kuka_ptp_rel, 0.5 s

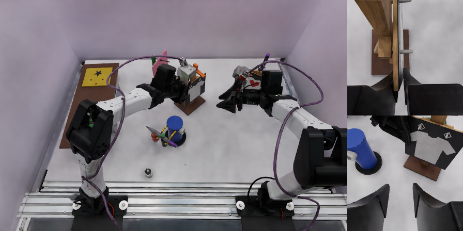R joints 0 88 56 -7 -65 -36, 359 -158 173, 32 91 -27, 94 -34 -1, 38. L joints -34 112 82 -5 14 4, 426 -27 124, 53 -65 -55, -74 -67 8, 7. Camera -133 7 827, 54 2 -84, 1 -100 -3

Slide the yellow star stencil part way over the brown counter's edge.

R: GRIP(37.7)
L: PTP_REL {A1 0.71, A2 -6.16, A3 -3.34, A4 -4.35, A5 0.49, A6 0.41}
L: GRIP(37.3)
